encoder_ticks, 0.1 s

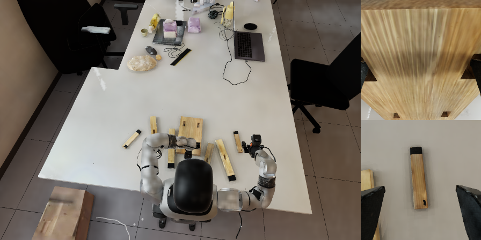R joints -12 -53 -29 -20 61 88 -1, 309 -284 146, 75 7 -65, 9 -100 -1, 55. L joints -81 25 -97 7 29 -7 -61, 311 9 30, 35 0 -94, 2 100 1, 77. Camera -146 40 1057, 52 3 -86, 9 -100 3
1911,1440,1719,1820,2743,3045,2042,55,1124,2336,941,2132,2382,1963,1358,77

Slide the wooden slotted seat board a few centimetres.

1911,1440,1719,1820,2743,3045,2042,54,1124,2334,941,2134,2382,1964,1358,78
